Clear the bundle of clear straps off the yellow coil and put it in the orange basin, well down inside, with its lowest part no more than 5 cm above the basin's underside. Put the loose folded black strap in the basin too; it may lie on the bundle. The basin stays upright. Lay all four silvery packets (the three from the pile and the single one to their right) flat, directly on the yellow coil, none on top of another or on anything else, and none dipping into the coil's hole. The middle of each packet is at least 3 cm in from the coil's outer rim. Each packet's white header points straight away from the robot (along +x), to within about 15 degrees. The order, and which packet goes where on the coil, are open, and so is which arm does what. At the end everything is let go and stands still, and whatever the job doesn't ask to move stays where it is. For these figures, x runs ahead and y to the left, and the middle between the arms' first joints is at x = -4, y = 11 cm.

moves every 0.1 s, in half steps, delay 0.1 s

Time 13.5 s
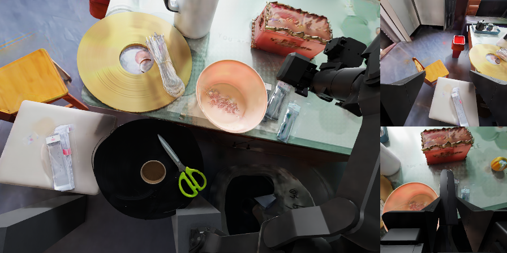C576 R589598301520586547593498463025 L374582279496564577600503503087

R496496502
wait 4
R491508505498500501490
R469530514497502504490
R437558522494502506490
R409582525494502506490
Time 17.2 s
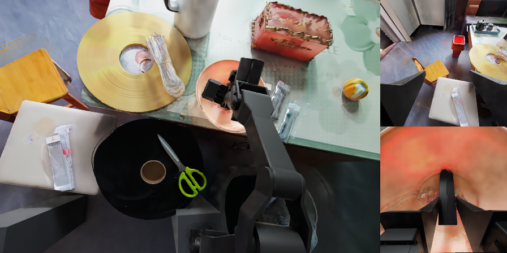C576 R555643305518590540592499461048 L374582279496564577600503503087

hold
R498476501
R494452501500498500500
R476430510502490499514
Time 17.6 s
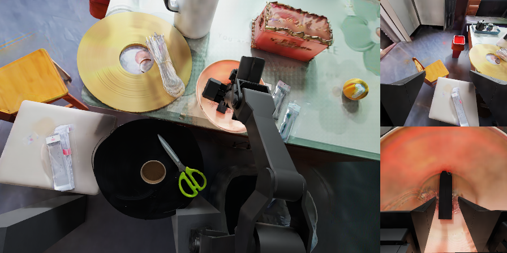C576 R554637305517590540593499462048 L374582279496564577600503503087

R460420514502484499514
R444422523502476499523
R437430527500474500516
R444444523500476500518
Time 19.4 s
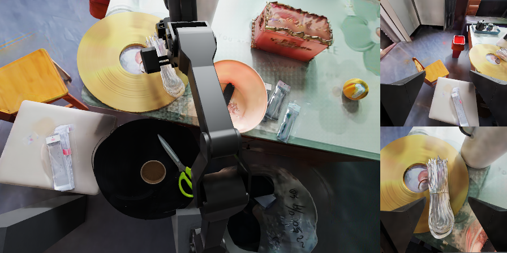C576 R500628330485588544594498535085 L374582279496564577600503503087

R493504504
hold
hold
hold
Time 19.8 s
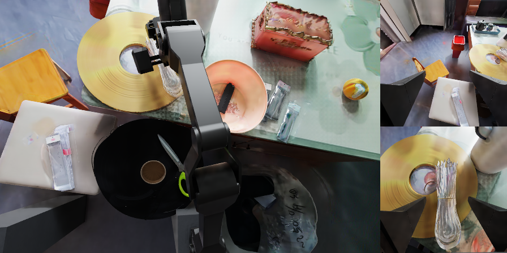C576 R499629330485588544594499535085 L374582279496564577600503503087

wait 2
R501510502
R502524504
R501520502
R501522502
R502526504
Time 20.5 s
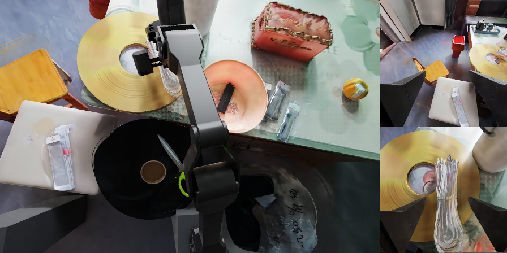C576 R499633331485588544594499535085 L374582279496564577600503503087

R502518504
R499520503
R501524502
R501520502
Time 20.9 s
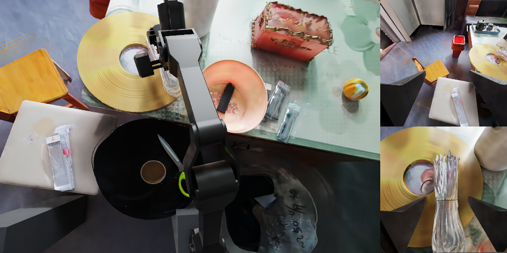C576 R500638331485588544594499535085 L374582279496564577600503503087

R499522503
R499524503
R500520500
R500514500
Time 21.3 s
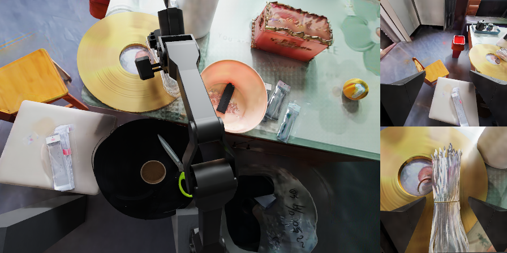C576 R500642331485588544594499535085 L374582279496564577600503503087

R500512500
R500506500500500500460
R500502500500500500460
R500500500500500500460
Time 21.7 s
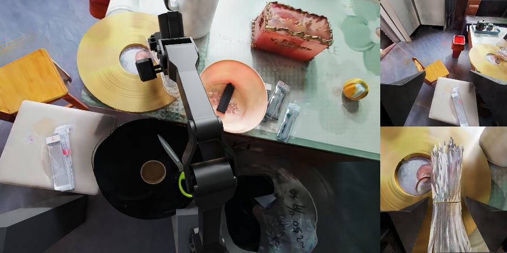C576 R500643332485588544594499535045 L374582279496564577600503503087

R500498500500500500479
R500500500500500500487
R502498499500500500489
R500500500500500500489
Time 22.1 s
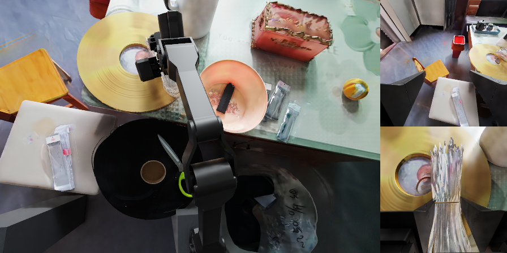C576 R499643332485588544594499535040 L374582279496564577600503503087

R500500500500500500489
R503476496
R504452495
R511424492503502501490
R519406490505502502490
R527402486505504502490
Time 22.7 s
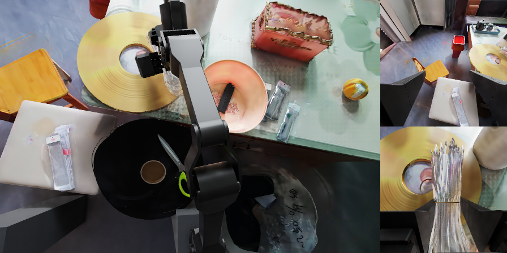C576 R502630330485588545594499534038 L374582279496564577600503503087

R530404484505504502490
R524420485505504502490
R520434487505502502490
R511464494
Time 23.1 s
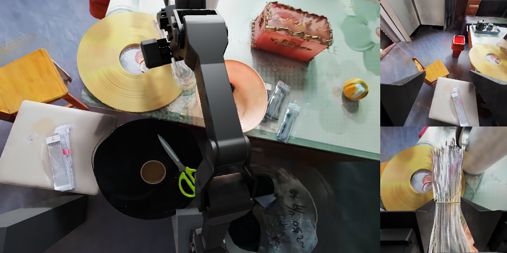C576 R507614328486586548595499531037 L374582279496564577600503503087

R502486499
hold
hold
hold
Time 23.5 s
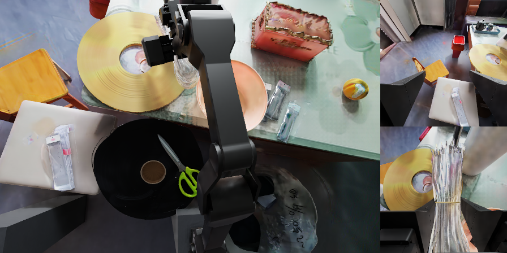C576 R508612328485586549595499531037 L374582279496564577600503503087

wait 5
R504500500
R521502500503504501490
R540504499505506502490
R557506497507508505490
R570506492509508504490
R583510485511510503490
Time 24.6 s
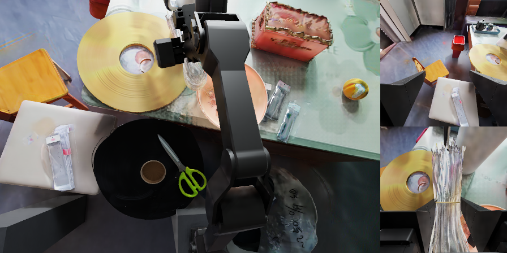C576 R520614327486583554597500525036 L374582279496564577600503503087

R590514477511510503490
R592514469514512504490
R590518461515512503490
R587518454515512503490
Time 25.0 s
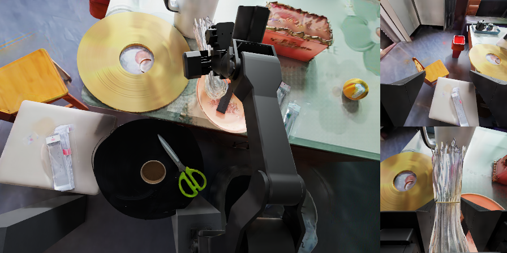C576 R539617320489577563599500517036 L374582279496564577600503503087

R579520449514510501490
R569520447513510500490
R557520449511508499490
R543516457509508500490
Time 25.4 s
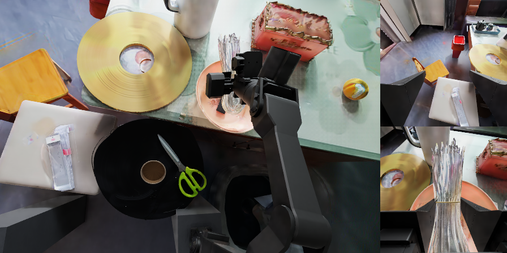C576 R552620310493571570599499510036 L374582279496564577600503503087

R531512465506506499490
R518506479504504500490
R507502492
hold
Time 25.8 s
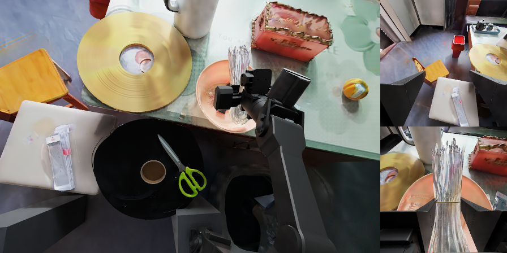C576 R555621306495569572600499508036 L374582279496564577600503503087

hold
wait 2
R500512500
R498526501
R500532500
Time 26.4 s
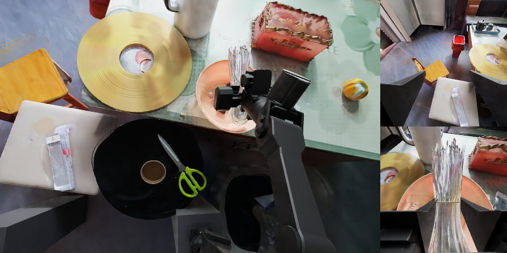C576 R555623306495569572600499508036 L374582279496564577600503503087

R500530500
R500530500
R501530502
R500524500
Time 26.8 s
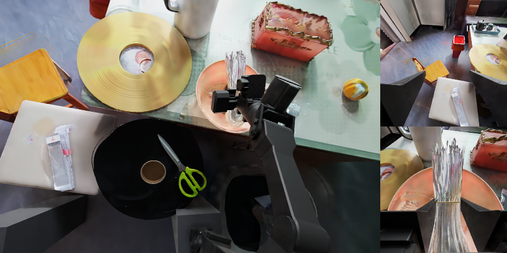C576 R555629306495569572600499508036 L374582279496564577600503503087

R500520500
R500510500500500500538
R500502500500500500538
R500500500500500500526
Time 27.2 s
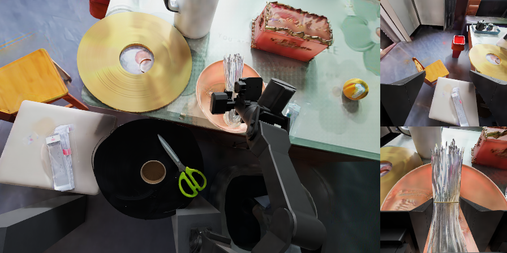C576 R555631306495569573600499508071 L374582279496564577600503503087

R500500500500500500505
hold
hold
R502472492
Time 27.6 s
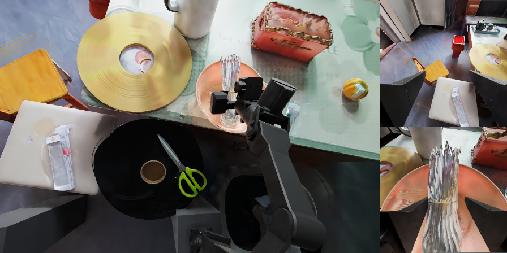C576 R555631306495568573600499508071 L374582279496564577600503503087

R504444486
R520418478496506500496
R534406471493510499500
R555408466490516498489
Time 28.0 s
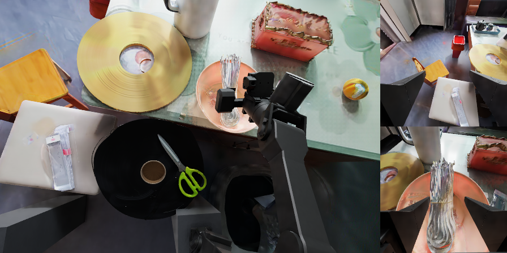C576 R560614302498571571600499503063 L374582279496564577600503503087

R565416465487518500495
R564436471487518500492
R552448475488516499500
R529476487493508499500
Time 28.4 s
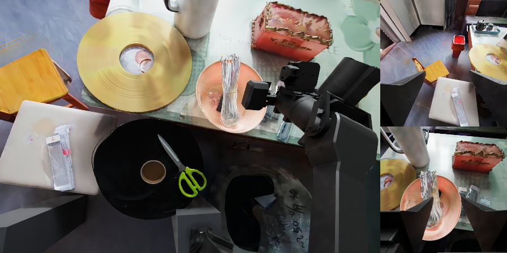C576 R570602297506575565600499493052 L374582279496564577600503503087

R509494495
R500504500
hold
hold
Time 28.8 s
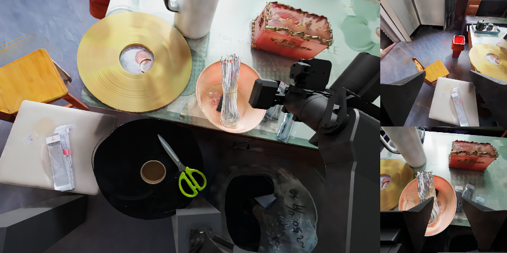C576 R571601297506576564600498492054 L374582279496564577600503503087

hold
R530522500496506500500
R597578491486522503500
R671644468473540505500
R703686435466550509500
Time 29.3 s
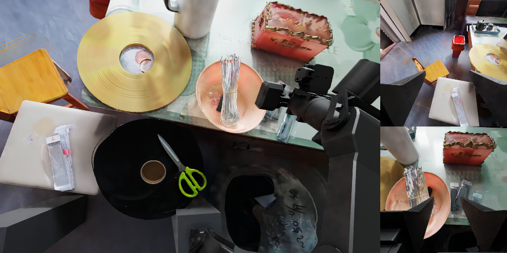C576 R594620292515584552596499474054 L374582279496564577600503503087

R682678412469546510500
R617624426479530507500
R546554467492512502500
R507510496
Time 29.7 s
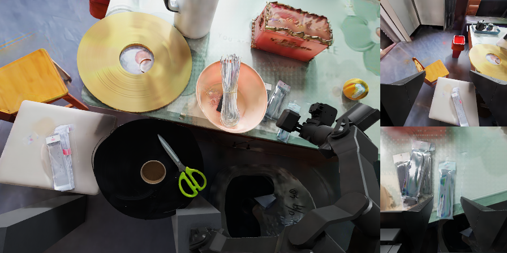C576 R614641280520590538590498457054 L374582279496564577600503503087

hold
hold
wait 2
R503508505500502500500
R504518512500504500500
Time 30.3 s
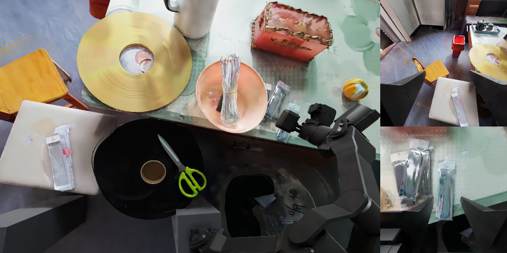C576 R614642281520590538590498457054 L374582279496564577600503503087

R504526512
R504528512500504500500
R505530509
R504530507
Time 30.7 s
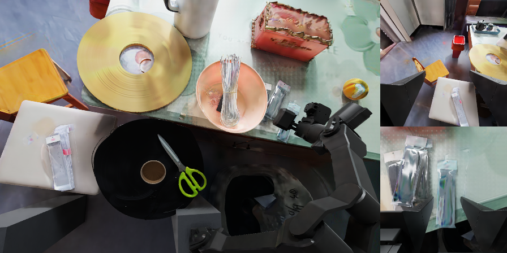C576 R614646283521590538589498455054 L374582279496564577600503503087

R500524504
R500518500
R500510500500502500469
R500504500500502500469
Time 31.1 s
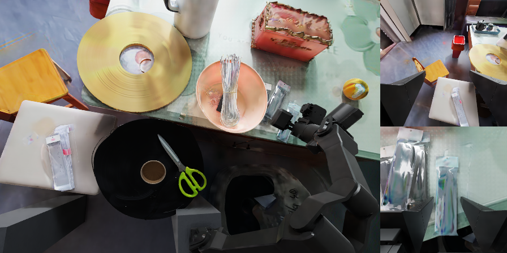C576 R615650284522590538589498454035 L374582279496564577600503503087

R500500500500502500483
R499500498500500500494
R499502498498500501494
R500500500500500500494
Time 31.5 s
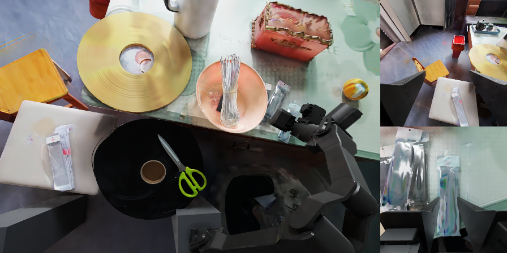C576 R615650284522590538589498454030 L374582279496564577600503503087

R490472503500500500504
R480448501500498500500
R453424509502494499500
R428420513501494502490
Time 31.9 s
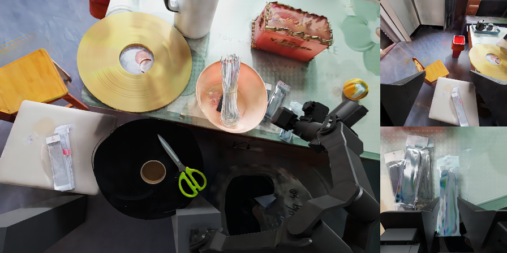C576 R611641284521590538589498455030 L374582279496564577600503503087

R414420516501492502490
R414424514500492500504
R416424513500492500500
R415424515500492500500
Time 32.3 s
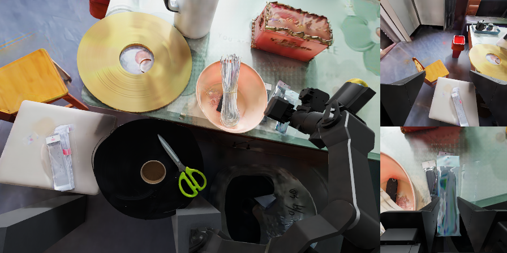C576 R594626288519590539592498460030 L374582279496564577600503503087

R415422515503492501500
R417422515502492499500
R416422513500492500500
R416422513500494500500
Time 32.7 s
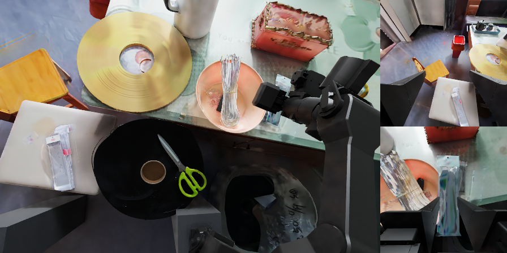C576 R577611291517590540594498466030 L374582279496564577600503503087

R416422513501492502500
R417422515503492501500
R429434511500494500500
R441446509500496500500
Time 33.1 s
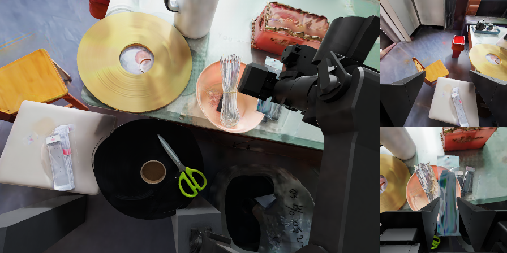C576 R559594294514590542596499471030 L374582279496564577600503503087

R469472505
R489492501
R500500500
hold
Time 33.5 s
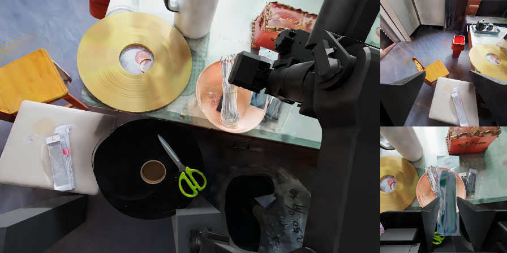C576 R557592295513590542596499471030 L374582279496564577600503503087

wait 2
R492504511
R465516537500494500500
R424534570498490501500
R377554597498486501500
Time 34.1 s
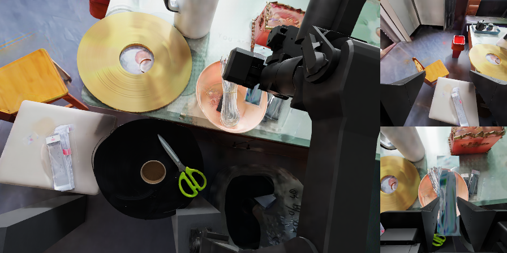C576 R546597304511590542597499476030 L374582279496564577600503503087

R333574604499486503500
R297590599501484502500
R264604580501482502500
R246612551501480502490
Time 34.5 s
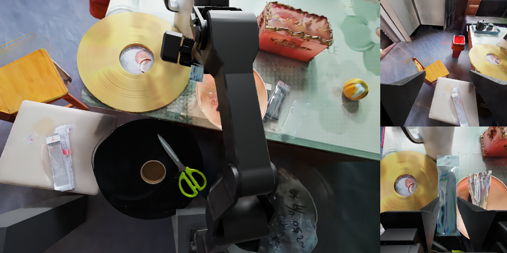C576 R504617322506590543599499488030 L374582279496564577600503503087

R245616518501482502490
R261612489503484501504
R296596470504486503500
R347574463504488503500
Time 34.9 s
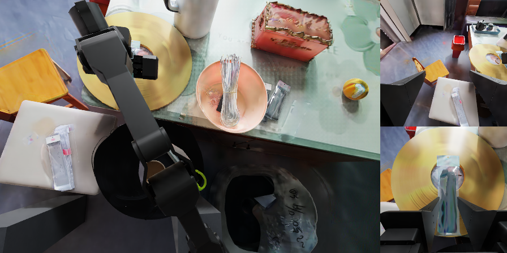C576 R462637319501590544600500499030 L374582279496564577600503503087

R411544473503494501500
R465518489500498500490
R496504500
R504498503500500500504
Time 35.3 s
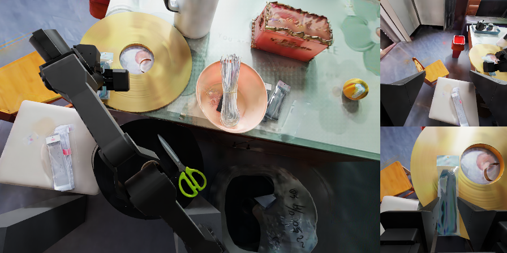C576 R452642316499589545600500501030 L374582279496564577600503503087

hold
hold
hold
R499500498500500500490
hold
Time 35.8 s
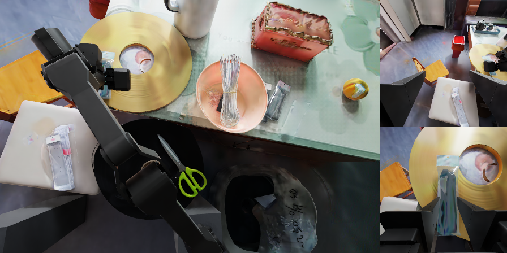C576 R452642316500589545600500501030 L374582279496564577600503503087

R500500500500500500504
hold
hold
R500500500500500500490
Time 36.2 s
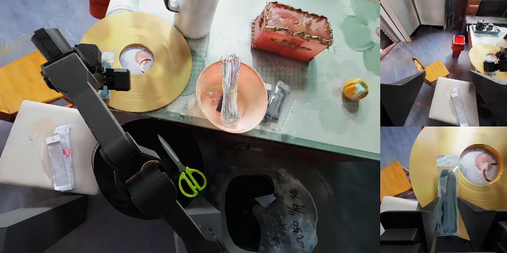C576 R452642316499589545600500501030 L374582279496564577600503503087

hold
R499508503500500500504
R499514503
R499520503497500499500
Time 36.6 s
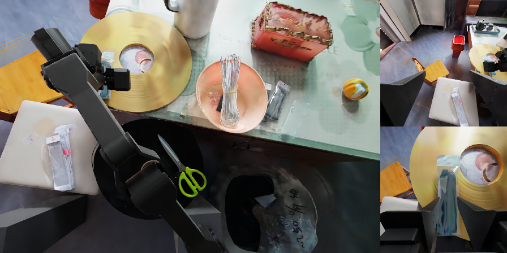C576 R452644317499589545600500501030 L374582279496564577600503503087

R498522501496500497490
R501518502
R500516500497500499504
R499508503500500500520
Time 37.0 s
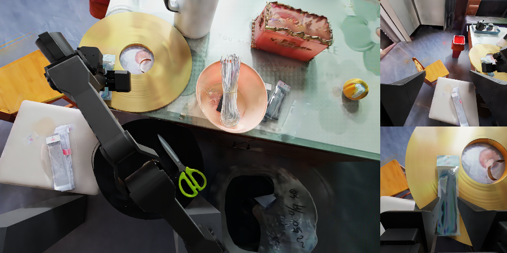C576 R452647317500590544600499501033 L374582279496564577600503503087

R501504502500500500519
R500502500500500500512
hold
R508474498504502503500
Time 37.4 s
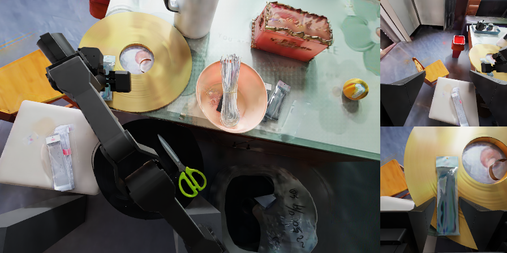C576 R452647317500590544600499501047 L374582279496564577600503503087

R517450498506502503500
R546434498507506505500
R573432497505508504500
R589436498505510504500
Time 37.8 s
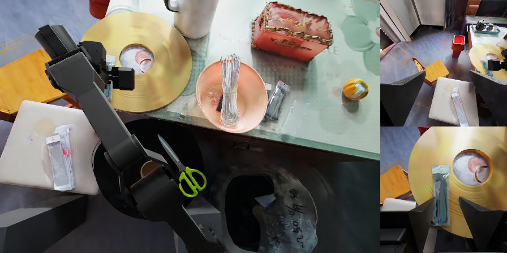C576 R460635317499588548600502498047 L374582279496564577600503503087

R588438496505510504500
R586438495505510504500
R586438495502510504500
R586436495502508504500
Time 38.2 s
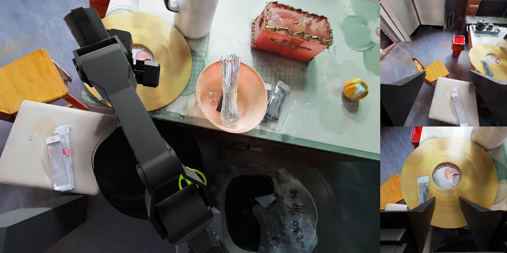C576 R477622316500586550599506491047 L374582279496564577600503503087

R588436494505508504500
R587436493505510504500
R586436495504510503500
R586438495504510503505
